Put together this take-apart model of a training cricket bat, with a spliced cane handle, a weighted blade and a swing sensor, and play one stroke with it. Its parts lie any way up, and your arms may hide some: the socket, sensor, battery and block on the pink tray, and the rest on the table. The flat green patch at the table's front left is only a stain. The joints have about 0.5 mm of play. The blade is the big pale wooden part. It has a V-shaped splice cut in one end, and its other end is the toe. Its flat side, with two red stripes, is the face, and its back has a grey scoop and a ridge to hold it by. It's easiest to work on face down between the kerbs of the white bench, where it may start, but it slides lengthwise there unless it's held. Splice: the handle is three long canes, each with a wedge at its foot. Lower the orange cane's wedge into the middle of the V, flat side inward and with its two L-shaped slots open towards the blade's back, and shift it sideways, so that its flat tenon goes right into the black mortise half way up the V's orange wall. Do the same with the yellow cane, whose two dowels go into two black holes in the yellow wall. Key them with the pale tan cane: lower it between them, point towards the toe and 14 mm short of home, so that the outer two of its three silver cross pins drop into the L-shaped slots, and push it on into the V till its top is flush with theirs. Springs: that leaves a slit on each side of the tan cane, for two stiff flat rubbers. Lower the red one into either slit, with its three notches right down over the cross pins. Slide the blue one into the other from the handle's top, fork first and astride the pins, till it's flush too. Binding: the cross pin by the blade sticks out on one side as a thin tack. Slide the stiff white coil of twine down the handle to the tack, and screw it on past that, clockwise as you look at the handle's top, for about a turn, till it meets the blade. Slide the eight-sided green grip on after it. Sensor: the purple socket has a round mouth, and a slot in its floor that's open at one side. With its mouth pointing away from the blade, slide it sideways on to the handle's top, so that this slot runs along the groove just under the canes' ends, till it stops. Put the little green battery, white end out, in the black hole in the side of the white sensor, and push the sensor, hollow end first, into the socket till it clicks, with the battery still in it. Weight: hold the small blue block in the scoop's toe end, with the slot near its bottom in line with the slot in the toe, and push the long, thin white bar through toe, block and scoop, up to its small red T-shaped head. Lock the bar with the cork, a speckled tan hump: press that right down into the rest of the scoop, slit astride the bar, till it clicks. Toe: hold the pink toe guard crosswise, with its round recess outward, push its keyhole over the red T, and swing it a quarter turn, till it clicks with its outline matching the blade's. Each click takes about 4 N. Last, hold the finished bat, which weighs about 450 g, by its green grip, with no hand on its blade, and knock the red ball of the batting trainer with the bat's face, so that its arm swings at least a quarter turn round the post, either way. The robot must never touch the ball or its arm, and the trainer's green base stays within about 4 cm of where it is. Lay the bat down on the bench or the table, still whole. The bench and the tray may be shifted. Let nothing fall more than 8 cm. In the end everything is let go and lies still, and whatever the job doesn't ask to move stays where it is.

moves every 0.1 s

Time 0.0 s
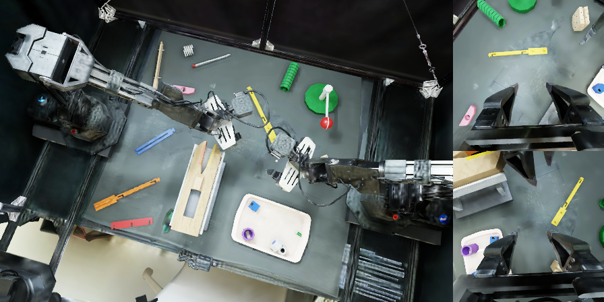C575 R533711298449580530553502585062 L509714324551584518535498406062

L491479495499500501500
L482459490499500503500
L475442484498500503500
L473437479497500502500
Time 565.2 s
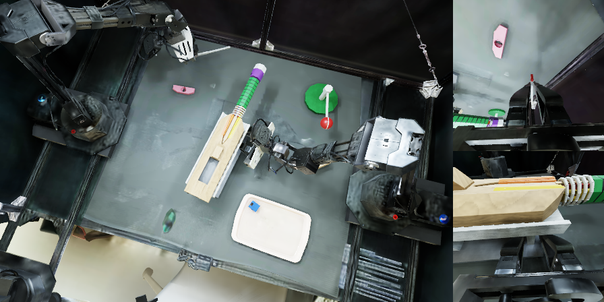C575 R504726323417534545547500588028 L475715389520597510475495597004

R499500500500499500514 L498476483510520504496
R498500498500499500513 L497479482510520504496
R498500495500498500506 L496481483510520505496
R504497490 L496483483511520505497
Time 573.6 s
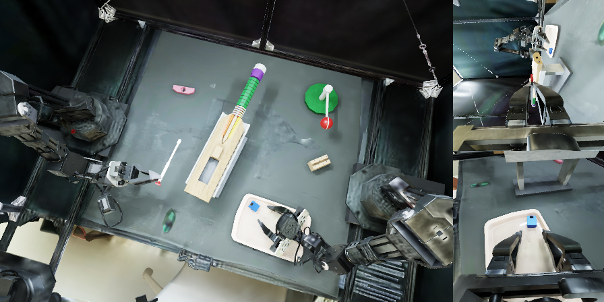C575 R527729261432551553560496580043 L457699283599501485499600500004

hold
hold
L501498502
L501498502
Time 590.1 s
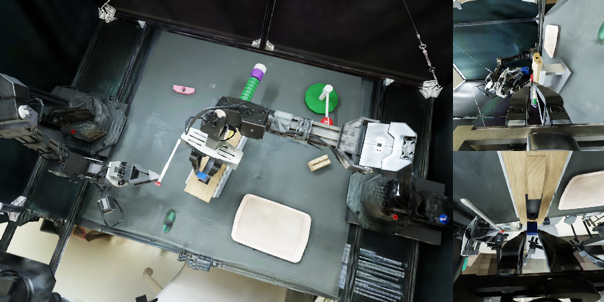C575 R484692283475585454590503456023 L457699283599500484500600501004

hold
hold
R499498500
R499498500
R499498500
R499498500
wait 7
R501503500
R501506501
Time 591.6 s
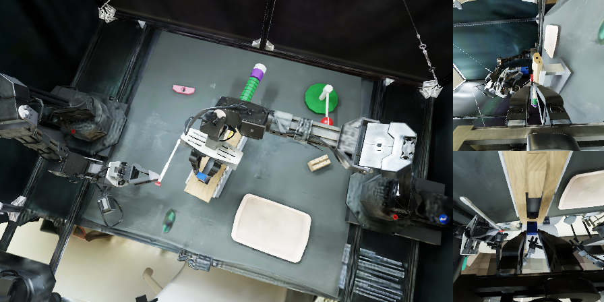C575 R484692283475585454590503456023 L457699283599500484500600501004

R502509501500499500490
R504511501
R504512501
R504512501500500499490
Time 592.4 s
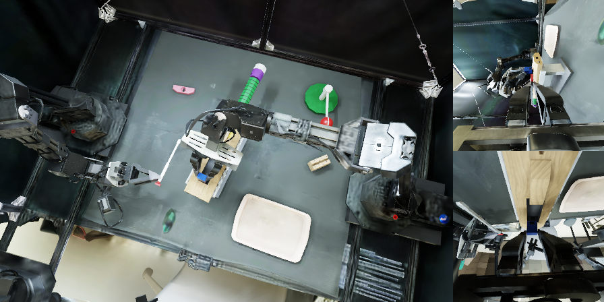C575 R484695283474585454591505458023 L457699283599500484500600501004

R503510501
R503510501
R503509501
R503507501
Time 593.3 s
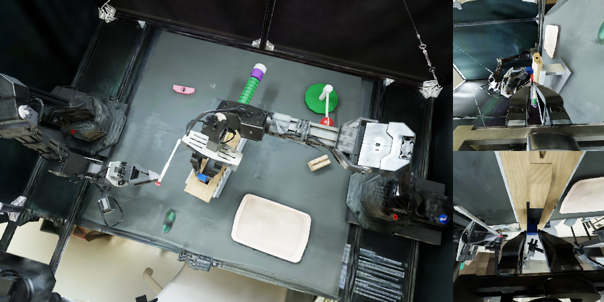C575 R484697283474585454590505458023 L457699283599500484500600501004

R502504500
R502502500
R503501500
R503500500
R502499500
R503498500500500500490
R504498499
R505499499
R505498500
R503495500
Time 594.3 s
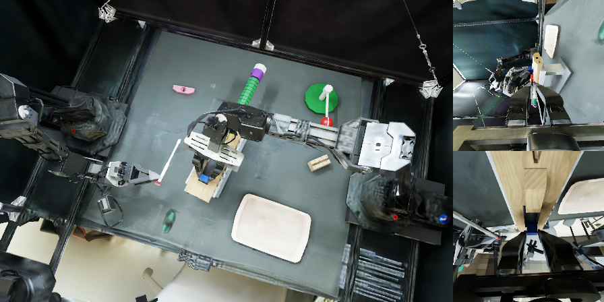C575 R485699282476585453591503458023 L457699283599500484500600501004

R502493500
R501492500
R501492500
R501492500
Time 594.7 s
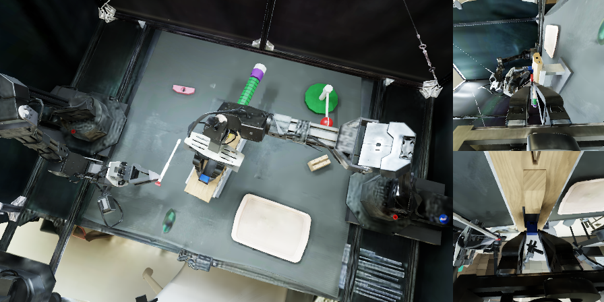C575 R486699282476585453591503458023 L457699283599500484500600501004

R501492500
R500494500
R500494500
R500494500
R500494500
R500494500
R500494500
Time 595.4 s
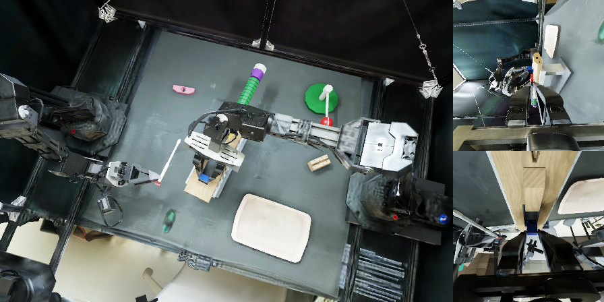C575 R486698282475585454591504458023 L457699283599500484500600501004

R500495500
R500498500
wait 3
R500501500
R500502501
R500504500
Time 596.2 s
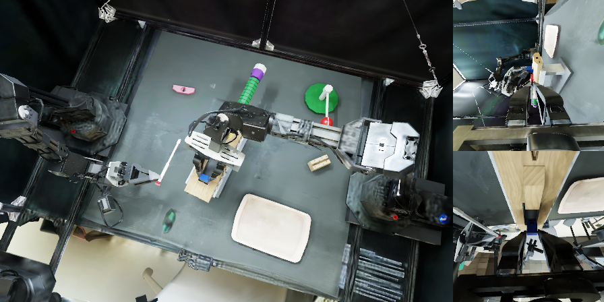C575 R486697282475585454591504458023 L457699283599500484500600501004

R499504501
R500505500
R500506500
R500506500
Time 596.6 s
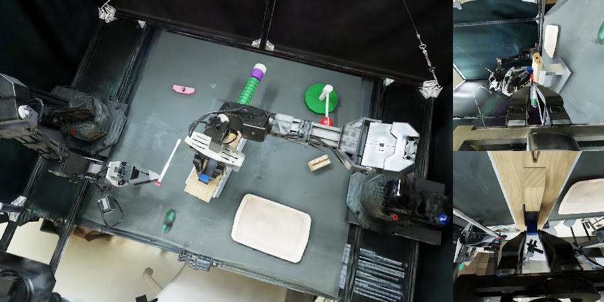C575 R486698282474585454590505458023 L457699283599500484500600501004

R499506500
R499507500
R499507500
R500507499
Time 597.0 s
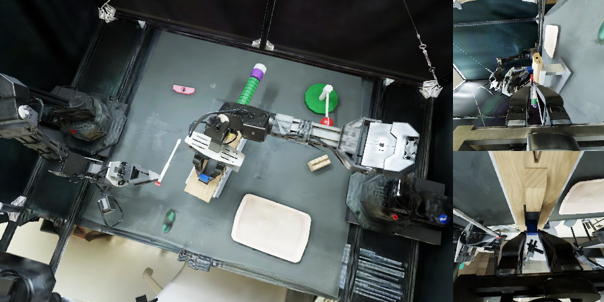C575 R485698283474585454590505458023 L457699283599500484500600501004

R500507499
R500506500
R500506500
R500506499
R500506500
R500506500
R500506500
R500506500
R500506500
R500506500
R500505500
R500503499
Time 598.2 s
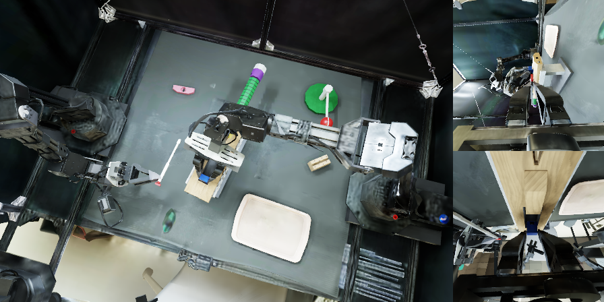C575 R485699282474585454590504458023 L457699283599500484500600501004

R500502500
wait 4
R500500500
R500502500
hold
R499502500
R499502499
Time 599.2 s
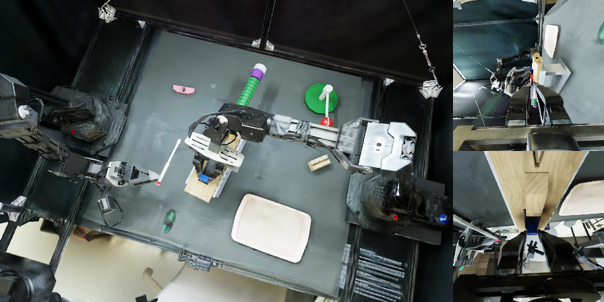C575 R485700283474585454590504457023 L457699283599500484500600501004

R499503499
R499502499
R499502499
hold
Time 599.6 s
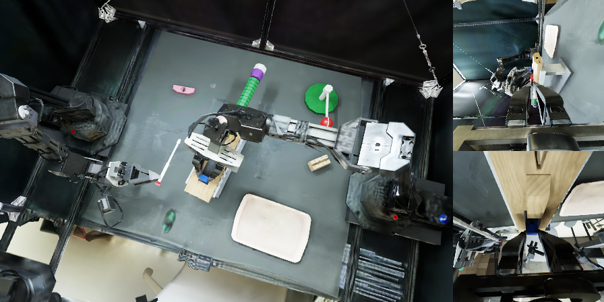C575 R485701283474585454590504457023 L457699283599500484500600501004

hold
hold
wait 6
L495500486
R500500500 L489501472
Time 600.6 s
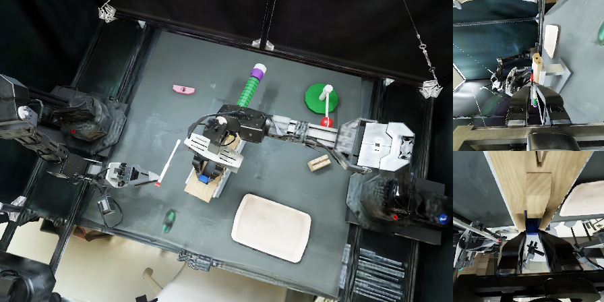C575 R485701282474585454590504458023 L456699281599500485500600502004

L487502469500502500496
R500501499 L485502467
L485502465
L486501469499501499497
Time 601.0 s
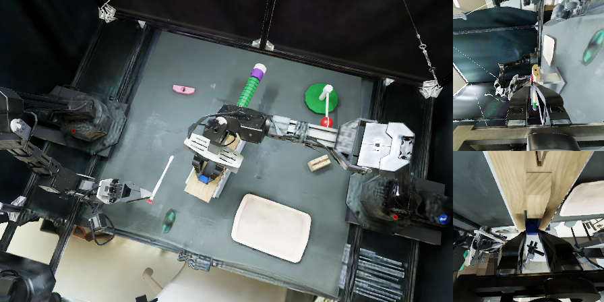C575 R485701282474585454590504458023 L451700270599500483500600502004

L487502467
L488502464
L490501470
L497501469498501499497
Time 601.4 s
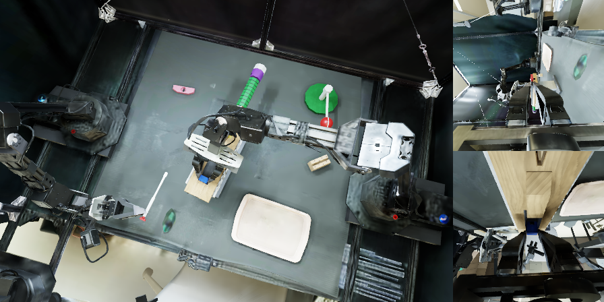C575 R485701282474585454590504458023 L448702259598500482501600502004

L503502466
L511502465
L518503467
L526504470
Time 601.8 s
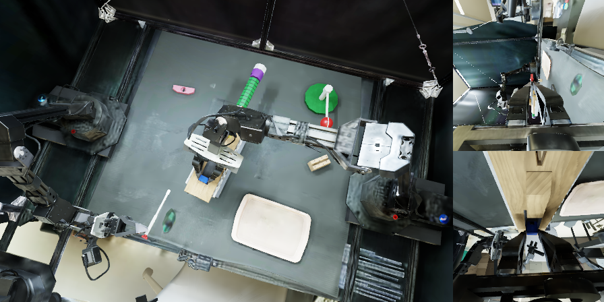C575 R485701282474585454590504458023 L450704247598499481501600501004

L528504472
L520501480
L518499483
L517499484
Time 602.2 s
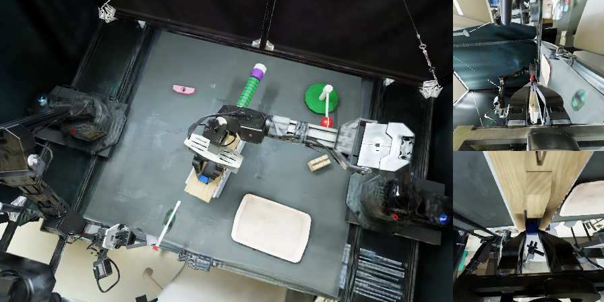C575 R485701282474585454590504458023 L457706240598499481501600502004

L517499486
L514498491
L512497495
L512496499
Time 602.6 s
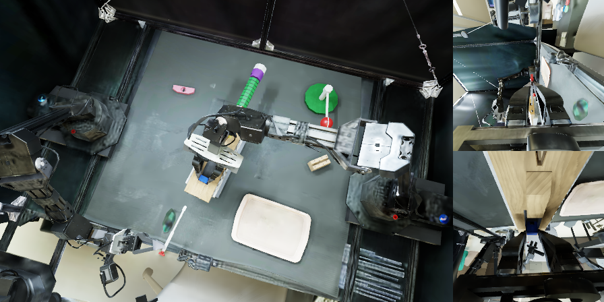C575 R485701282474585454590504458023 L461707237598500481501600502004

L512496501
L510495503
L508495504
L507496506
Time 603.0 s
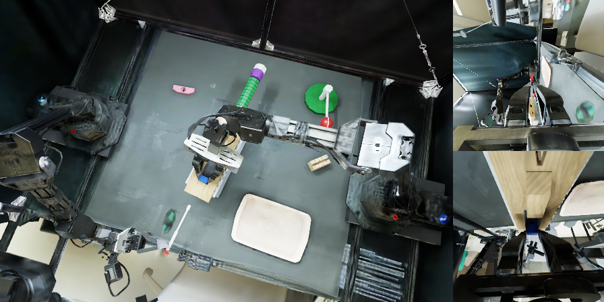C575 R485701282474585454590504458023 L464707238598499481501600502004

L507496507
L505495506
L504494503
L503493501
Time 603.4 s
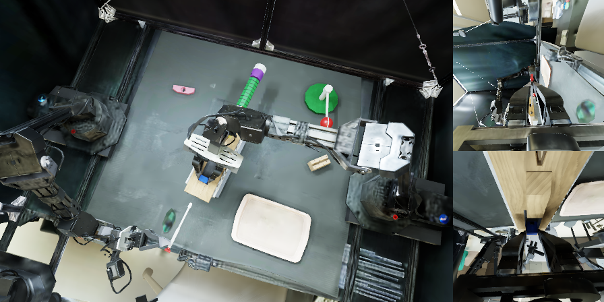C575 R485701282474585454590504458023 L464708240598500481501600502004

L502492501
L503492501
L503492501
L503492501
L503492501
L503492501
L503492501
L503492501
L503492501
L502493501
L501495500
L501497500
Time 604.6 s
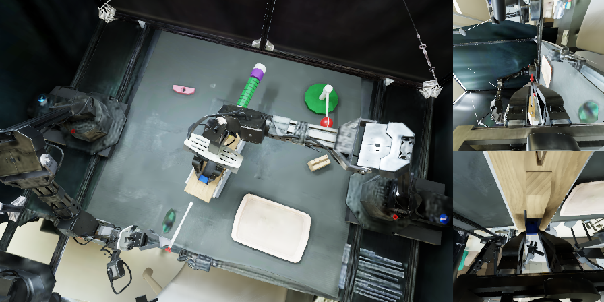C575 R485701282474585454590504458023 L465706240598499481501600501004

L501498501
L501498501
hold
L500498500
L500498500
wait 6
L501499501
L502499502
L502499503
L502499503
L502500502
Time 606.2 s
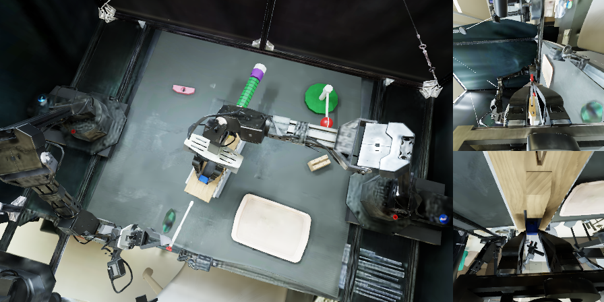C575 R485701282474585454590504458023 L466706241598499482501600500004

L503500502
L502500502
L502500503500501501496
L502500503
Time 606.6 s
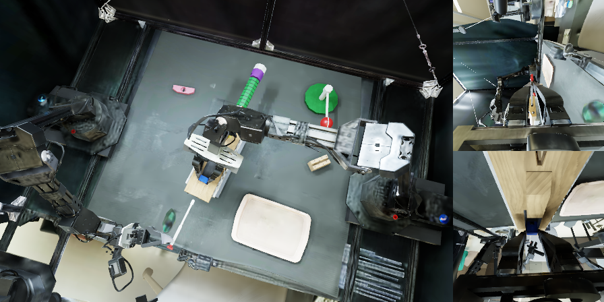C575 R485701282474585454590504458023 L466705242598499481501600500004

L503500502
L502501501
hold
hold
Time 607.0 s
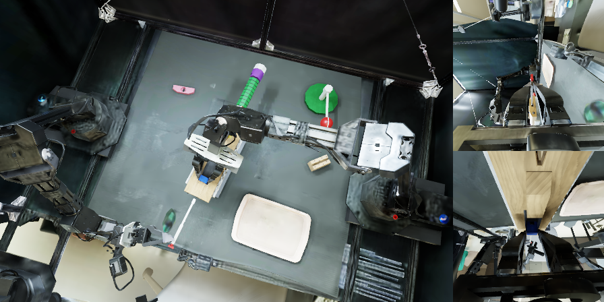C575 R485701282474585454590504458023 L467705242598499481501600500004

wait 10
L500501501
L500501502
L500501502
L501501502
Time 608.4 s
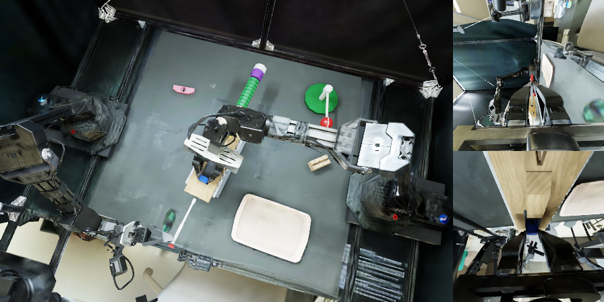C575 R485701282474585454590504458023 L467706242598500481500600500004

L502500503
L502500503
L502500504
L501500503
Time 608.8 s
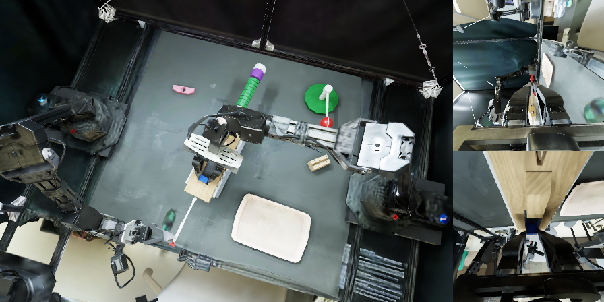C575 R485701282474585454590504458023 L468706243598500481500600500004

L502500504
L502500504
L502499505
L503500506
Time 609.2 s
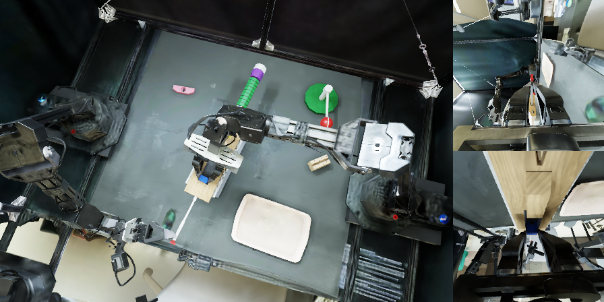C575 R485701282474585454590504458023 L468706245598500480500600500004

L504500508
L505501509
L504501508
L504501507
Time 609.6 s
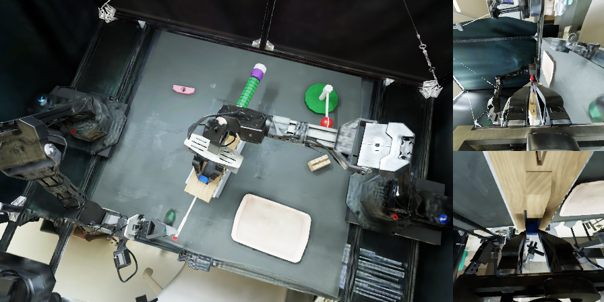C575 R485701282474585454590504458023 L469706247598500480500600500004

L504500508
L503500507
L504500507
L504500507
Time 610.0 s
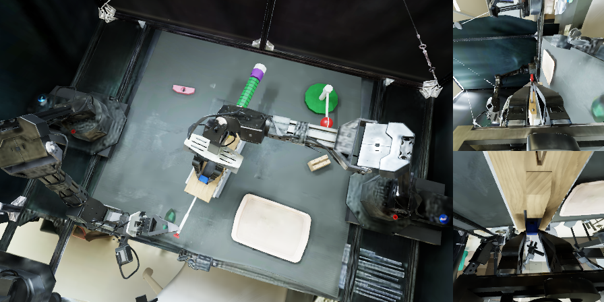C575 R485701282474585454590504458023 L470706249598500481500600500004

L503501506
L502500504
L501500502
hold
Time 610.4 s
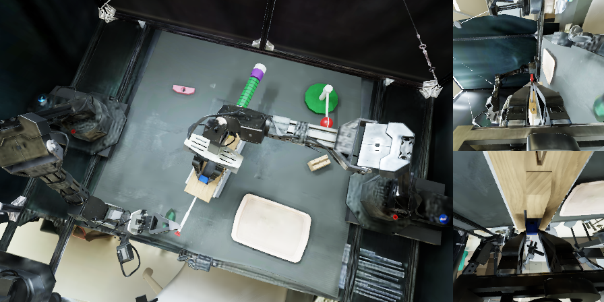C575 R485701282474585454590504458023 L471706250598500481500600500004

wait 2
L501501503
L503500506
L503501508
L504501508
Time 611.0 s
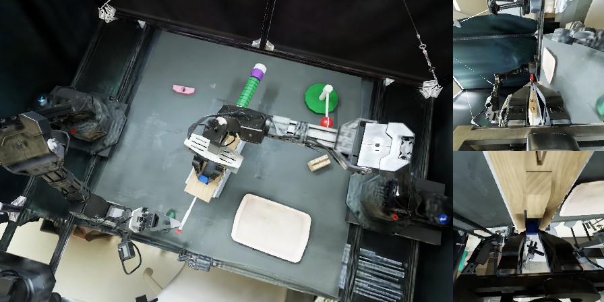C575 R485701282474585454590504458023 L472706252598500481500600500004

L503501507
L502501505
L502500504
L502501504
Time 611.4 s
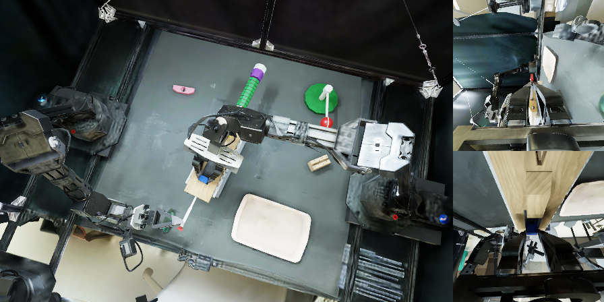C575 R485701282474585454590504458023 L473705254598500481500600500004

L502501504
L502501505
L502501506
L504501508
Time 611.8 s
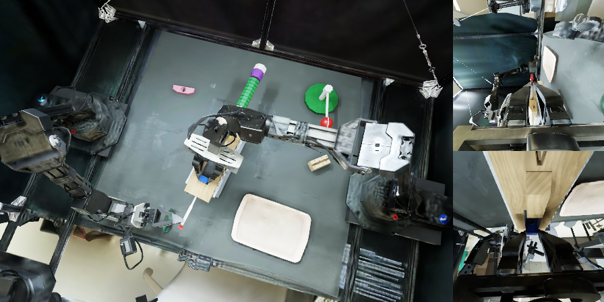C575 R485701282474585454591504458023 L473705255598500480500600500004

L504501508
L504501508
L504502508
L503501506
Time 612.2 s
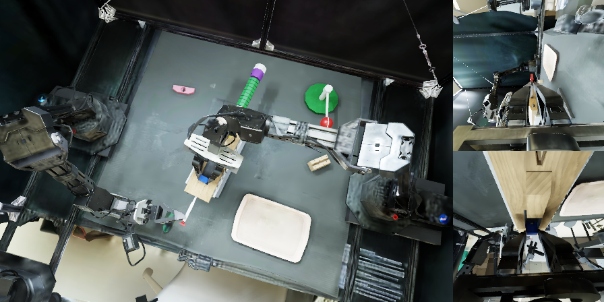C575 R485701282474585454591504458023 L474705257598500481500600500004

L504501507
L503501507
L503501506
L503501507
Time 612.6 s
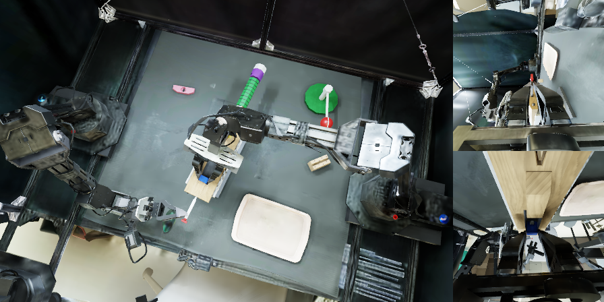C575 R485701282474585454591504458023 L475705259598500480500600500004

L503501507
L503501507
L502501505
L501501503
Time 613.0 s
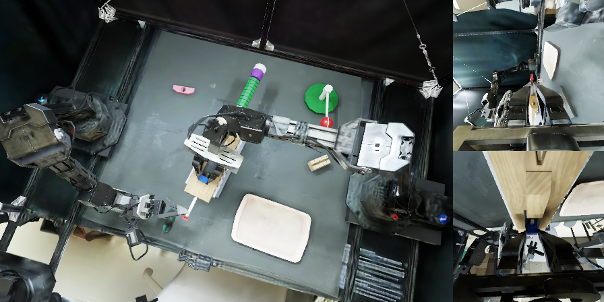C575 R485701282474585454591504458023 L476705260598500480500600500004

L501501502
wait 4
L501501504
L502501506
L504501508
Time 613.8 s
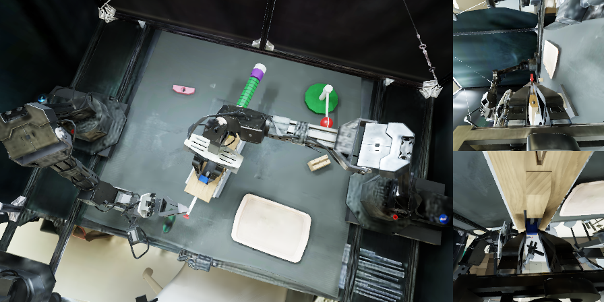C575 R485701282474585454591504458023 L476706261598500480500600500004

L504501509
L505501511
L507501514
L505501510499499500514
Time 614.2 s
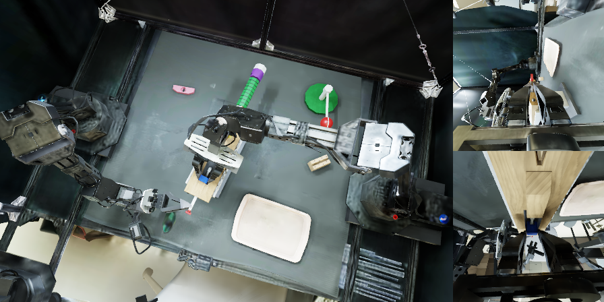C575 R485701282474585454591504458023 L478706265598499481501600500005

L503501507
L502501505500499500511
L501501502
hold
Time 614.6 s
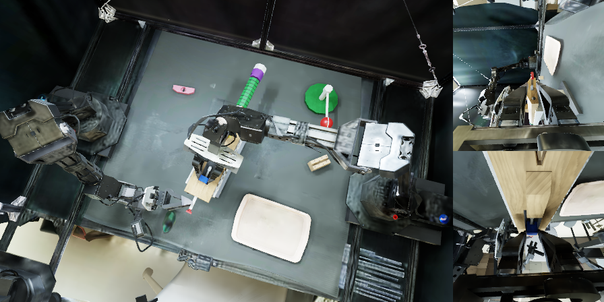C575 R485701282474585454591504458023 L479705266598499482501600499017

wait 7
L497501495
L495501490
L493501486
L491501481
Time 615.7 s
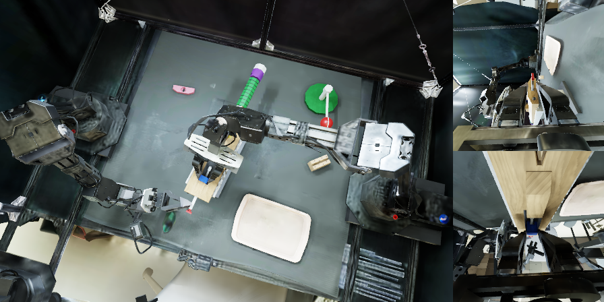C575 R485701282474585454591504458023 L478705265598499483501600499017

L493502484
L495503486
L496502488
L496502487
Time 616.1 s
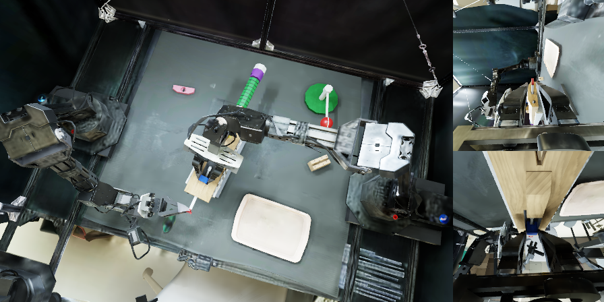C575 R485701282474585454591504458023 L476705261598499483501600499017

L496502489
L497502489
L498502488
L498503487
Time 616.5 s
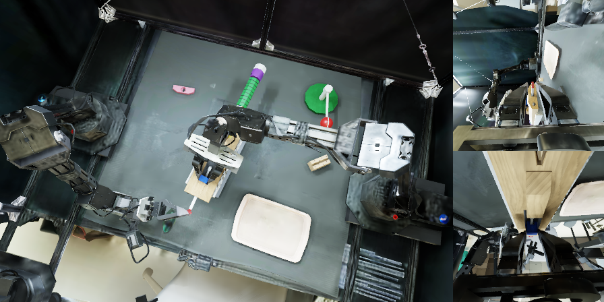C575 R485701282474585454591504458023 L476705259599499483501600499017

L498502490
L498502493
L498502494
L498502494
L498502495
L498502495
L498502495
L498502495
L498502495
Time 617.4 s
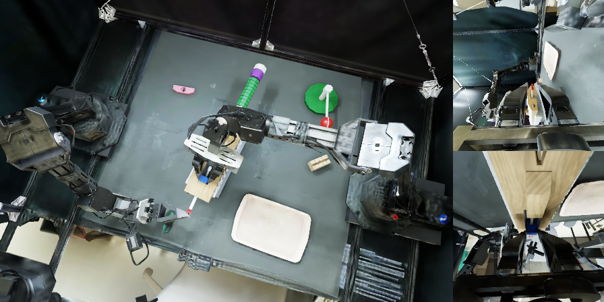C575 R485701282474585454591504458023 L476705258598499483501600500017

L499501495
L499501497
hold
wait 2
L500500499500501500492
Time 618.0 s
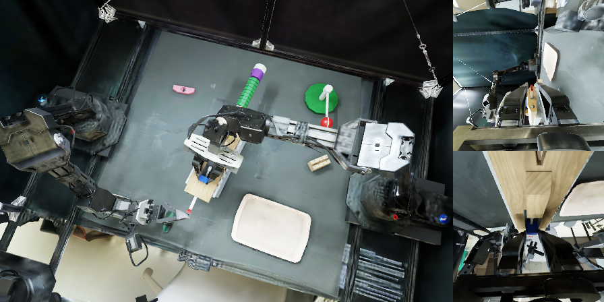C575 R485701282474585454591504458023 L476706257598499482501600500016

L499500498500501500492
L499500498500500500486
L499499499500500500490
hold
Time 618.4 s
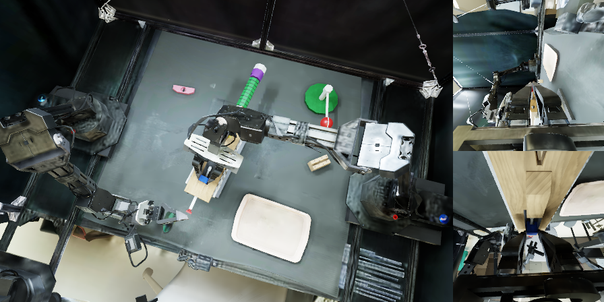C575 R485701282474585454591504458023 L475706256598499481501600500000

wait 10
L502499502
L503499505
L504499507
L504499509
L506500512
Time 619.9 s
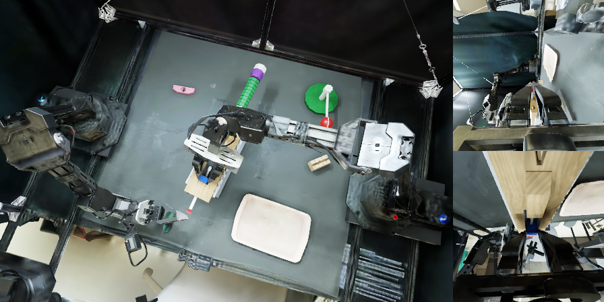C575 R485701282474585454591504458023 L476706257598499480501600500000

L506500512
L506500512
L505499512
L505500511
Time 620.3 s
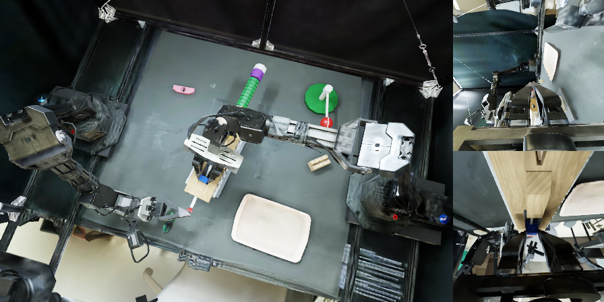C575 R485701282474585454591504458023 L477706259598499480501600500000

L505500511
L505500512
L505499513
L506500513
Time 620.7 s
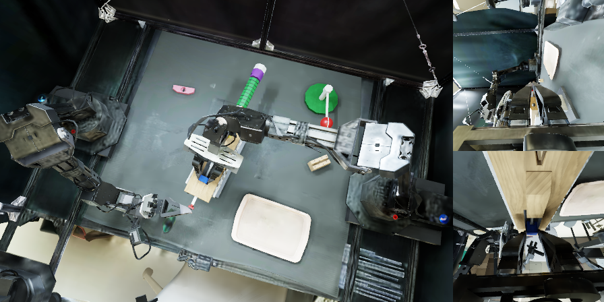C575 R485701282474585454591504458023 L478706261598499480501600500000

L505500512
L505500512
L505500511
L505500511
